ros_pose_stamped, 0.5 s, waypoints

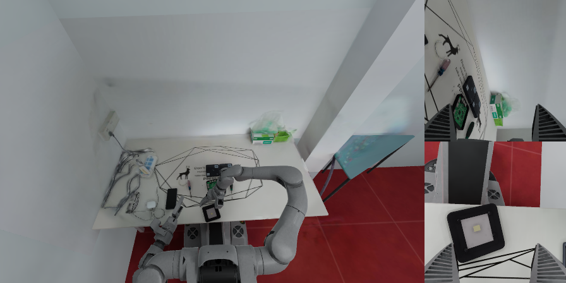R 360 35 95, -10 32 -94, -3 95 32, 117. L 341 203 209, 92 -37 -16, 9 -19 98, 119. Camera -86 7 1258, 66 -1 -75, -3 -100 -2
right_pose: {position: {x: 0.3600, y: 0.0349, z: 0.0953}, orientation: {x: 0.022, y: -0.985, z: -0.162, w: 0.047}}
right_gripper: {position: 0.1174}
left_pose: {position: {x: 0.3411, y: 0.2026, z: 0.2094}, orientation: {x: 0.658, y: 0.380, z: 0.401, w: 0.511}}
left_gripper: {position: 0.1192}

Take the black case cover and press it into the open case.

right_pose: {position: {x: 0.3443, y: 0.0287, z: 0.0566}, orientation: {x: 0.133, y: -0.991, z: -0.005, w: 0.002}}
right_gripper: {position: 0.1198}
left_pose: {position: {x: 0.3411, y: 0.2028, z: 0.2095}, orientation: {x: 0.658, y: 0.380, z: 0.402, w: 0.511}}
left_gripper: {position: 0.1198}
